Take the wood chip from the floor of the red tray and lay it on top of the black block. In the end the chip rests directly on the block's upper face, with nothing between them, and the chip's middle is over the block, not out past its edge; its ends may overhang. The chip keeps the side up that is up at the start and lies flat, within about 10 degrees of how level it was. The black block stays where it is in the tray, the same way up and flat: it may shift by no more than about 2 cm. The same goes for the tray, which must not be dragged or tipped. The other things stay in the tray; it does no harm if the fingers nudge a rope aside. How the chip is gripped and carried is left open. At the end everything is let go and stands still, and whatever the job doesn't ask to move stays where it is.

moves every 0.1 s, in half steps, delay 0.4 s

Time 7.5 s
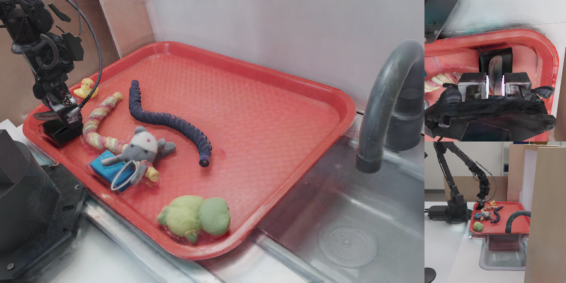C540 R436569355500600500435501576015

R500506494
hold
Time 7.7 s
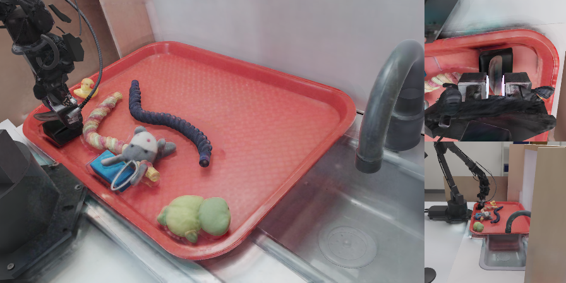C540 R436569355500600500435501576015

hold
hold
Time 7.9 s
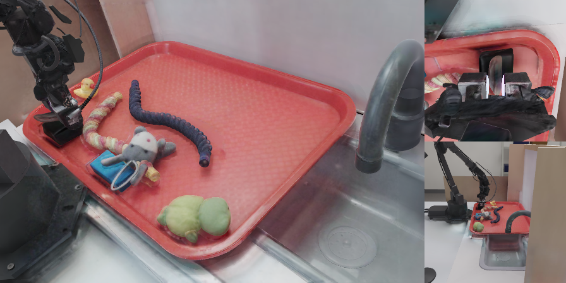C540 R436570355500600499435501576015

R500500500500500500516
R500500500500500500516
